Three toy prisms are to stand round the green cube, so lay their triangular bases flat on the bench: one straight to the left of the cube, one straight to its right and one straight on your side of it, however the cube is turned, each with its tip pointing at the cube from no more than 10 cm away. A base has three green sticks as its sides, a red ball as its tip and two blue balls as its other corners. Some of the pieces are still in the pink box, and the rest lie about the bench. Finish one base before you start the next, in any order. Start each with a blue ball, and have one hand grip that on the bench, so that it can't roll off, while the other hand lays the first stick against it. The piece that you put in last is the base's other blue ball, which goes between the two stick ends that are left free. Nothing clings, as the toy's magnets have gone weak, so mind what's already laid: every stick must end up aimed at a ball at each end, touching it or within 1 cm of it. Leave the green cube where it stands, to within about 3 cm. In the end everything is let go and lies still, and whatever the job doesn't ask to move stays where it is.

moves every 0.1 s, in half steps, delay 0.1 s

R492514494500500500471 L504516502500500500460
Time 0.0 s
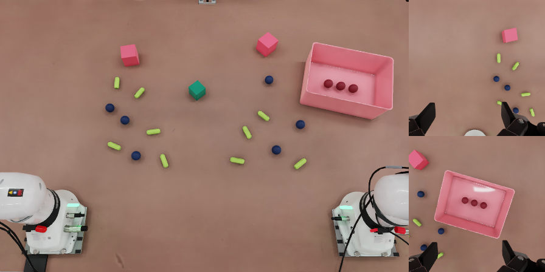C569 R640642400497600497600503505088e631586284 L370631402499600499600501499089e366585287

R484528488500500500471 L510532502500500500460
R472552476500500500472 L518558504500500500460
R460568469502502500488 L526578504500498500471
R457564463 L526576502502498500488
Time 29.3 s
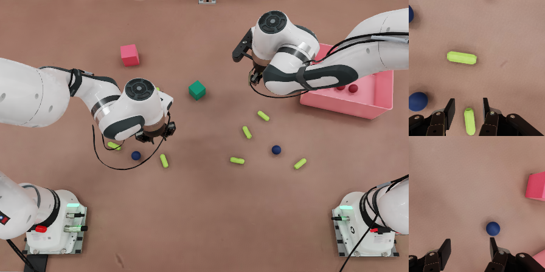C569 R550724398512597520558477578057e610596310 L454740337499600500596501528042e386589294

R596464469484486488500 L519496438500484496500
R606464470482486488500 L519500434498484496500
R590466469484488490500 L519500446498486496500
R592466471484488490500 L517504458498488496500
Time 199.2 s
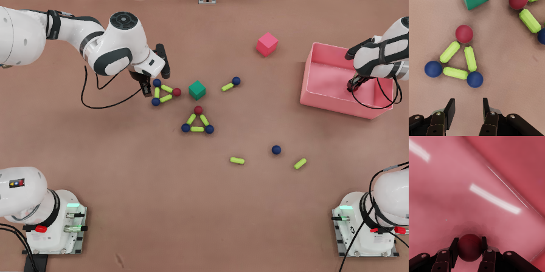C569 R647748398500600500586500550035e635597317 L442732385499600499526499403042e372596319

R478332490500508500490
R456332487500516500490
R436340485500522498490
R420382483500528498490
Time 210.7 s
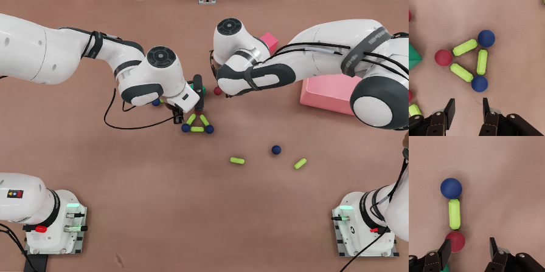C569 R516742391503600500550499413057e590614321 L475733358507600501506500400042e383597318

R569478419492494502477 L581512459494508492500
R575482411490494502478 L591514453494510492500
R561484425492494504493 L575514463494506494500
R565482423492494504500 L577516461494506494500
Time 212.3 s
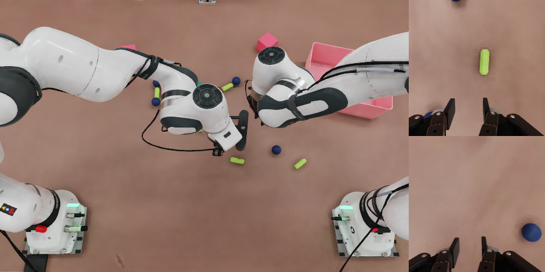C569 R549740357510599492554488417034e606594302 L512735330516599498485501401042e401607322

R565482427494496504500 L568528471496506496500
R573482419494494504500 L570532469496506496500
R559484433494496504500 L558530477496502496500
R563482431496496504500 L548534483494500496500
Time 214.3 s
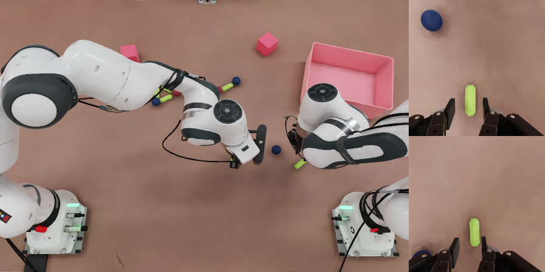C569 R582741323515597483558477422034e623585276 L526744322519598495480499402042e412618325

R512508478500498506500 L492496502
R512510478500498506500 L492496502
R508508478498498506500 L492496502
R506506482498498506500 L492496502
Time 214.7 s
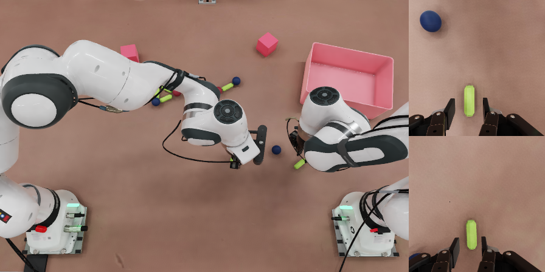C569 R584742322515598484558478421034e623585276 L526744322519598495480499402042e412618325

R504502484 L494496502
R502502486 L494496502
R502500486 L494496502
R502500486 L496496502
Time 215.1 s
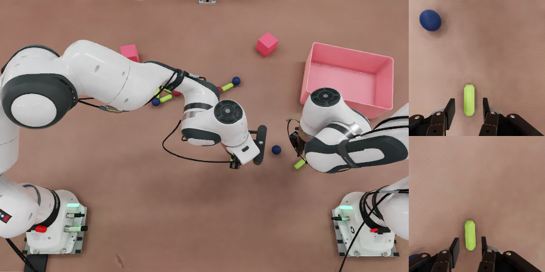C569 R584742321514598483558478422034e623585276 L526744322519598495480499402042e412618325

R504500488 L496496502
R504498492 L496498500
R502496498 L496500500
R502494500 L496502498
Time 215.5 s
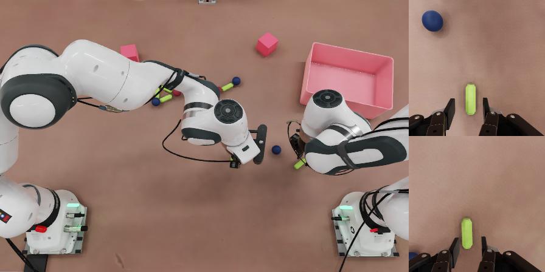C569 R584743319513598482559478422034e623585275 L526743323519598496480499402042e412618325

R502494502 L496502498
R502494502 L496502498
R502496502
hold
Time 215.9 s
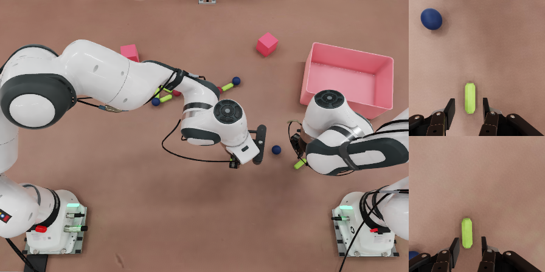C569 R584743319512598483559479422034e624585274 L525743323518598495480499402042e412618325

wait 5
R500516500
R500530500
R500542500
R498552502
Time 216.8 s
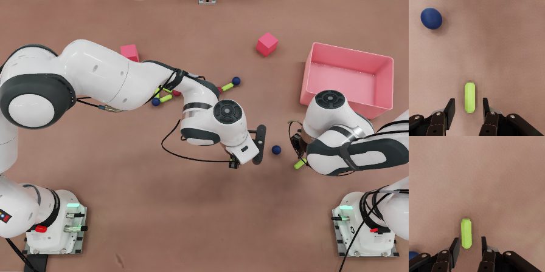C569 R585743319512598484559479422034e623585274 L525743323518598496480499402042e412618324

R496554502
R496552502
R496546504
R494540506
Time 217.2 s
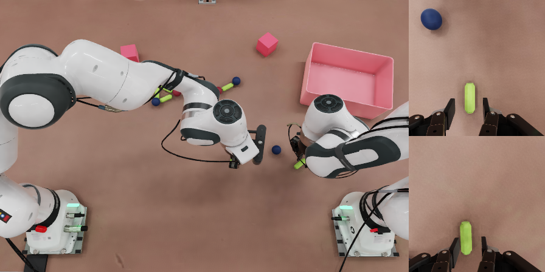C569 R585748319512598483559479422034e620586279 L525743322519598495480499402042e412618325

R492532508
R492528508
R492524510
R492520510
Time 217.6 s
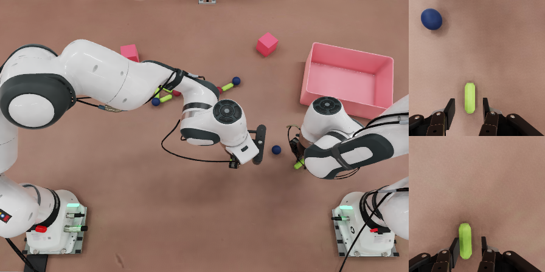C569 R585750318512598483559479422034e618586283 L525743323519598495480499402042e412618325

R492518510
R494516510
R494516510
R494516510
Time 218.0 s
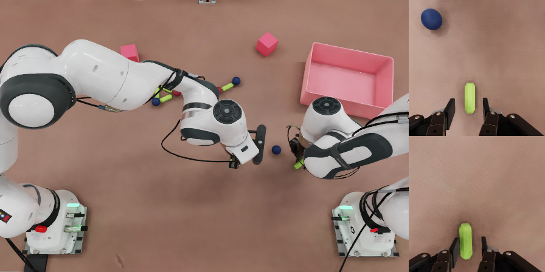C569 R585751318512598483559479422034e617586284 L525743323519598495480499402042e412618325

R494516506500500498465
R496514502500502498465
R496510500500502498466
R498504500500502498482
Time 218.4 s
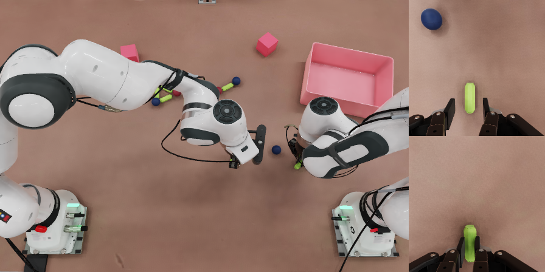C569 R584752320512598483560479423017e616587287 L525743323519598495480499402042e412618325

R498504500500502498483
R498504500500502500483
hold
hold
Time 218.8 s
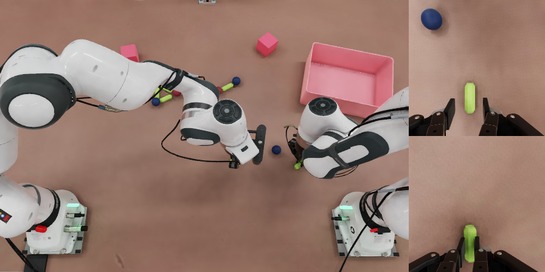C569 R584752320513598483559479422017e616587286 L525743323519598495480499402042e412618325

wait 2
R498484500
R498466500
R490428510500498502490
R484392520500494502490
R471388540502486506490
R461396555504478510490
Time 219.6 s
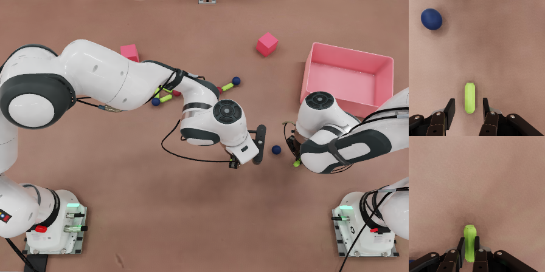C569 R582747322514597482560477423017e618586283 L525743323519598495480499402042e412618325

R457416561504474512490
R469444544500478510490
R467464549498476508490
R463478555498472508490
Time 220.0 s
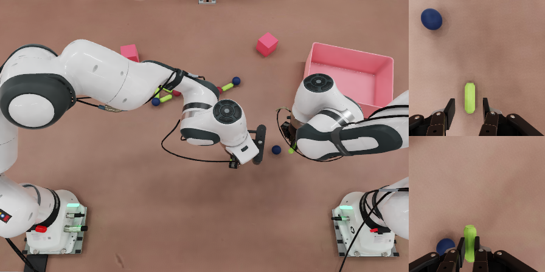C569 R575736331511598487568483429017e621585278 L525743323519598495480499402042e412618325

R455488565498468508490
R461496555498474506490
R457502559498474506490
R451504565498472506490
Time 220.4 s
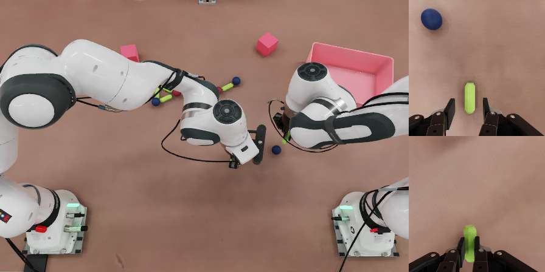C569 R569735340509599489577486438017e619586283 L525743323519598495480499402042e412618325

R445504575500468508490
R453502563500472506490
R453502565500472506490
R449502567500470506490
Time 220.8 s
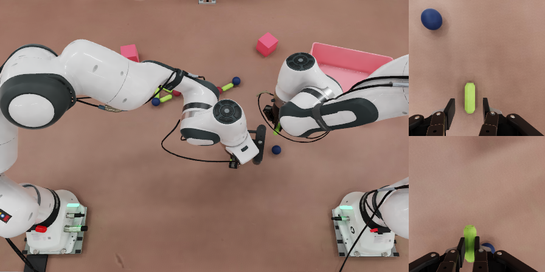C569 R562736350508599491584488447017e614588291 L525743323519598495480499402042e412618325

R443500575502468508490
R453498563502472506490
R451500565502472506490
R449500567502470506490
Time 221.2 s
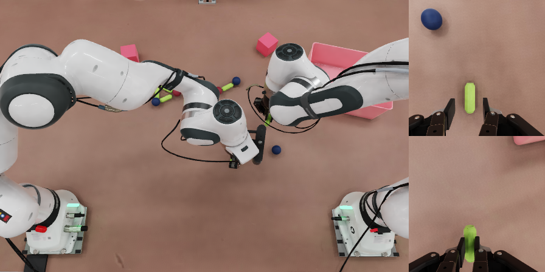C569 R555737359506600492590491458017e610592299 L525743323519598495480499402042e412618325

R443498575502466506490
R453496563502472506490
R451496565502472506490
R449496567502470504490
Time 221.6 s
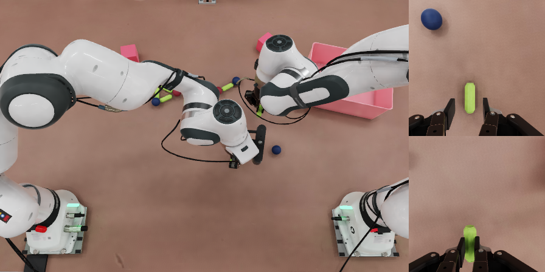C569 R547739369504600495595495470017e607596307 L525743323519598495480499402042e412618325

R443496573504466504490
R451494559502472504490
R451498561502472502490
R449500563502470502490
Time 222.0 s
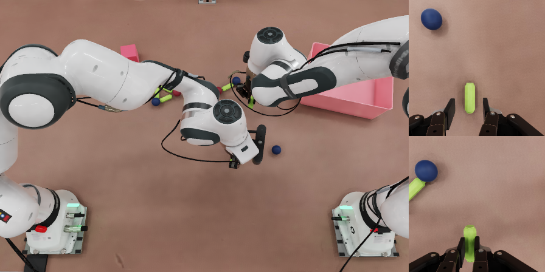C569 R540740379502600498598498482017e603600314 L525743323519598495480499402042e412618325

R451498563502470502490
R449504563502470502490
R455508557502472502490
R465506541500478500490
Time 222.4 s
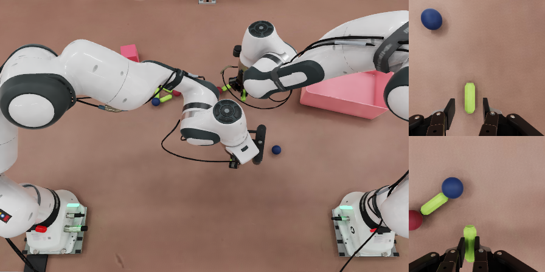C569 R533743389500600500600500493017e600606320 L525743322519598495480499402042e412618325

R474512528500482500490
R480514518500486498490
R486506510500488498490
R488504508500490498490
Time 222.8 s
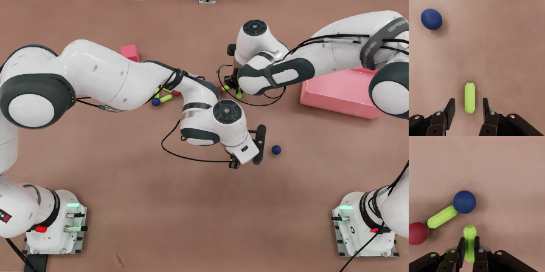C569 R530748394499600500600501499017e598611325 L525743322519598495480499402042e412618325

R490502508500490500490
R492496506500492500490
R494496506502492500490
R492496508502492500490
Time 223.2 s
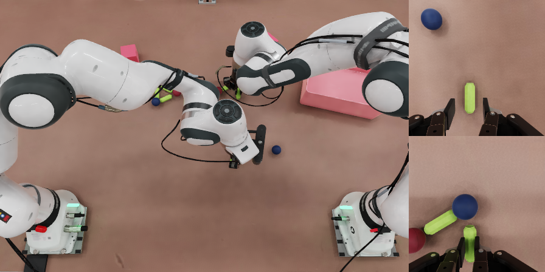C569 R530751395500600499600500500017e597614327 L525743322519598495480499402042e412618325

R492492506502492500490
R492492506502492500490
R492494506502492500490
R492498506502492500490
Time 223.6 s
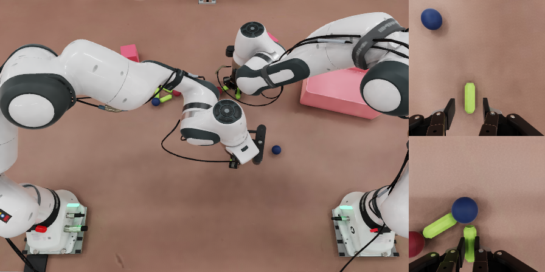C569 R530752396500600500600500500017e596615328 L525743322519598495480499402042e412618325

R494500506500492500490
R494500504500492500490
R494500504500492500490
R494500502500492500490
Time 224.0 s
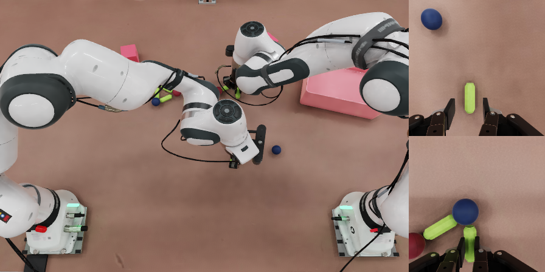C569 R530752397500600500600500500017e596615328 L525743322519598495480499402042e412618325

R494500502500492500490
R494500500500494500490
R494500500500494500490
R494500500500494500490
R494500500500494500490
R494498502500494500490
R494496502500494500490
R496496502500494500490
R496494502500494500490
R496494500500494500490
R496494500500494500490
R496494500500494500490
R496494500500494500490
R496494500500494500490
R496494500
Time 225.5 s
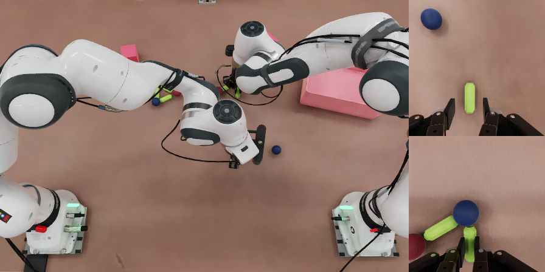C569 R530752397499600500600501501017e596615328 L525743322519598495480499402042e412618325

R496494498
R496494498
R496494496
R496494496
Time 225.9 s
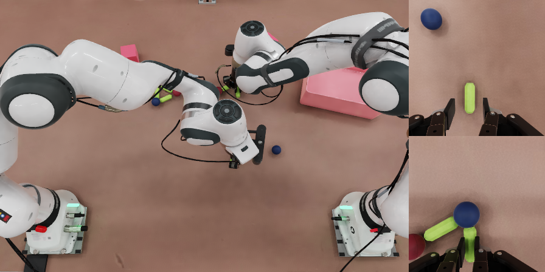C569 R530752398499600500600501503017e596615328 L525743322519598495480499402042e412618325

R496494494
R496494494
R498496496
R500496496
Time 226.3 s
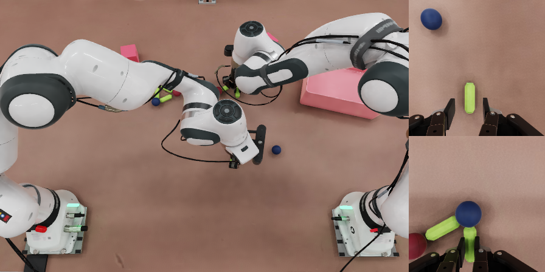C569 R529752397499600500600500503017e596615328 L525743322519598495480499402042e412618325

R502496498
R502496498
R502496498
R502496498
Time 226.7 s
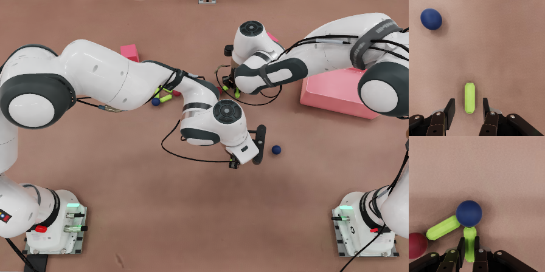C569 R529752397499600500600501503017e596615328 L525743322519598495480499402042e412618325

R502496498
R502496498
R502496498
R502496498
R502496498
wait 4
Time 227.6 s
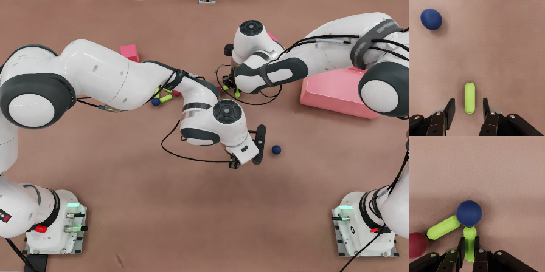C569 R529751397499600500600501503017e596615327 L525743322519598495480499402042e412618325

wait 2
R502504498 L502514500
R502506500 L502528502
R500506500 L502538502
R500508502 L502544502
R500506502 L504538502
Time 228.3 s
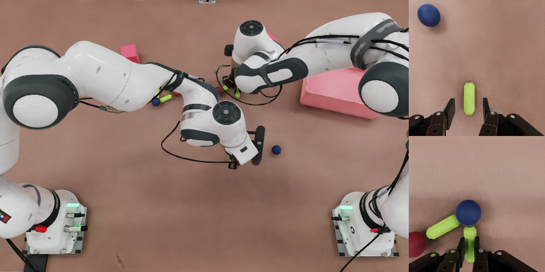C569 R529751397500600500600500503017e596615327 L525746322519598495481498402042e413619325

R500506502 L506532502
R500506502 L506524504
R498506502 L506520506
R498506502500500500518 L504516508506502498500
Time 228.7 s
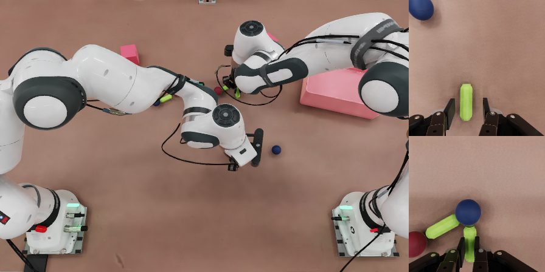C569 R529752397500600500600500503017e596615327 L525751322518598493481497402042e415622326

R498506504500500500518 L504512508506502498500
R498506504500500500518 L504508508506502498500
R498506504500500500510 L504504508506502498500
R498506502 L504502508506502498500
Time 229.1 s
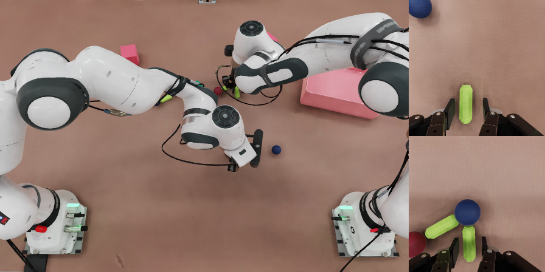C569 R529752397500600500600500503035e596615327 L525753322519598493481497402042e415623326

R496506502 L504502508506502498500
R496488502 L502502506
R496468504 L502502504
R506446486502498500500 L502502502502498500460
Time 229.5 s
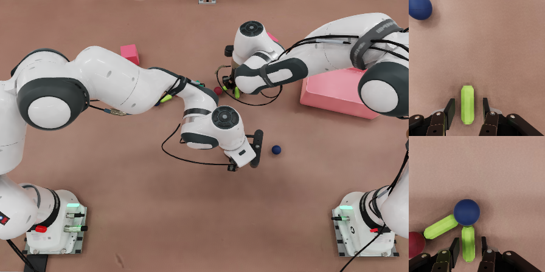C569 R529752397500600500600500503034e596615327 L525753322519598495479499402042e415623326

R515426466500496500500 L502500502500498500460
R521428458 L502500500500498500460
R535436431500494498500 L500500500500498500476
R547448415500494498500 L500500500500498502483
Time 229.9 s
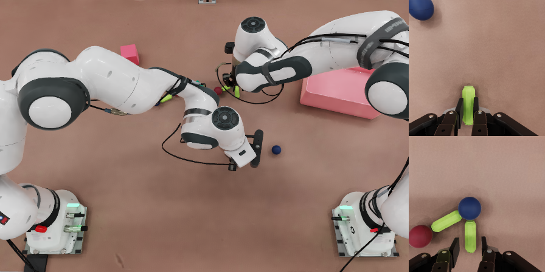C569 R530746396499600501600501505034e597611324 L526753323520598495480500402017e416623326

R554458401498492500500 L498500498500500502483
R545468421500494500500 L498500500500500502483
R547472421500494502525
R549476421502494502525
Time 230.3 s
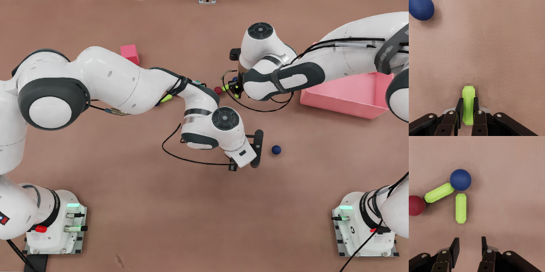C569 R535742385501600499600499508034e601604317 L526753323520598496480500402017e416623326

R553478411502492502524
R543478429502494502512
R547476425502494502500 L498488500
R549476423502492502500 L498476500
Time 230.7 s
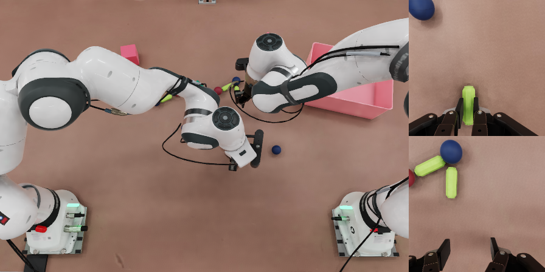C569 R540741374501600499599499512059e604599311 L526753323519598496480500402017e416623326

R553478413502492502500 L498464498
R545478431502494502500 L496466498
R547476429504494502500 L482452510500502500490
R549476427504492502500 L468438524
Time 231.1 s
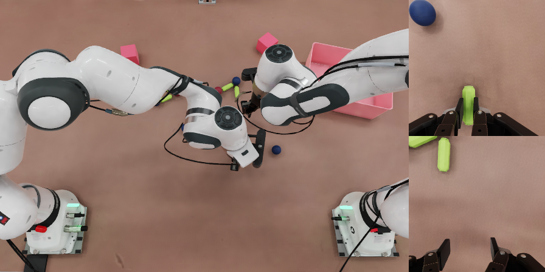C569 R545741364501600498599499515059e607594305 L527751323519598496480500402017e415623326

R553478417504492502500 L459424537500506500490
R545478435504494502500 L456434529500506502490
R547478433504494502500 L439446537498508502490
R549478431504494502500 L427458543498512502490
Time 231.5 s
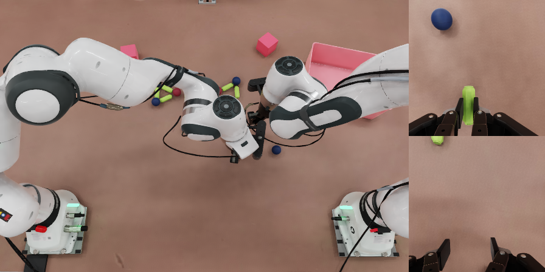C569 R550740353501600498598500519059e610591297 L526744328520598496479501402017e411620327

R553482423506492502500 L415462553498514502490
R545482439506494502500 L425468543498512502490
R545486441506494500500 L425472549498512504490
R541488445506494500500 L427474551498512504490
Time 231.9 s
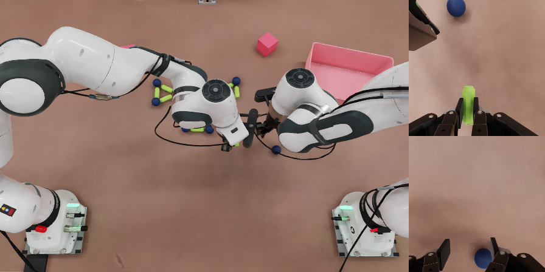C569 R556740343500600497597501522059e613588290 L519741337520598495475500403017e404617330

R541492441506494502500 L427474557498514502490
R531492452506494502500 L439476545498512502490
R525496464506496502500 L447476551498512502490
R518500474506496500500 L457476557498514502490
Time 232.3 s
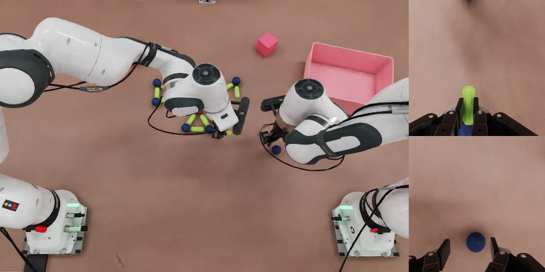C569 R560741336500600497597501525059e615587285 L513739348519598494470500405017e398616333

R514506480506496500500 L465474569498516502490
R510506486506498502500 L475474556498514500490
R506502490 L495476560496514500490
R504498494 L511480560494514498490
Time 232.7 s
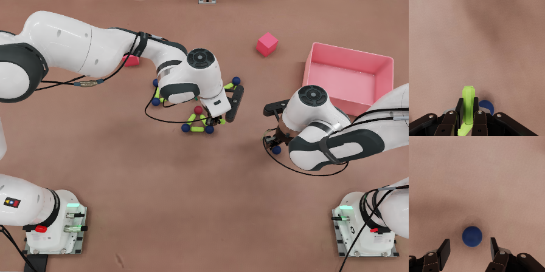C569 R562743333500600498597501526059e615587284 L508737359517598495464501407017e395616335

R500496494 L525482568494516498490
R498494496 L525490554492512496490
R500494496 L535498555492512496490
R502494498 L545502555490514496490
